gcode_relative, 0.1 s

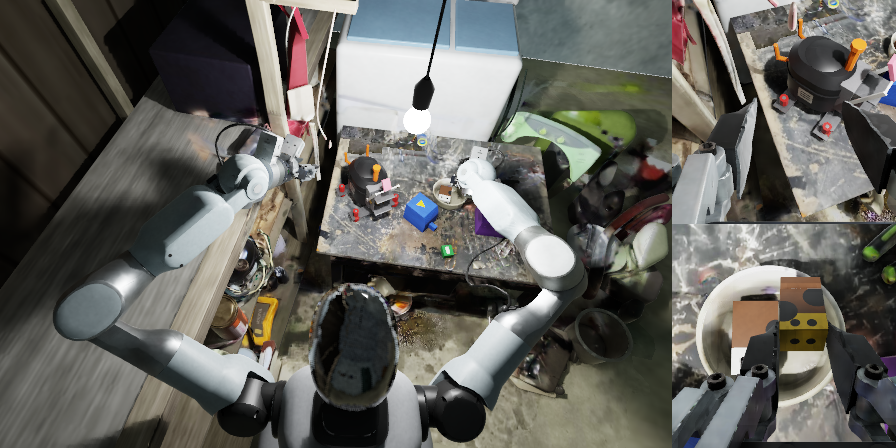R 735 -382 108, 53 -14 -83, -26 -97 0, 26. L 583 121 384, 68 -35 -64, -46 -89 0, 50. Camera -97 19 1188, 52 2 -85, 3 -100 -1

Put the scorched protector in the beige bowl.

T1 G91 G1 X0.2 Y-0.2 Z-12.6 A0.0 B0.0 C0.0 S12.5
T2 G91 G1 X0.0 Y0.0 Z0.0 A0.0 B0.0 C0.0 S49.7
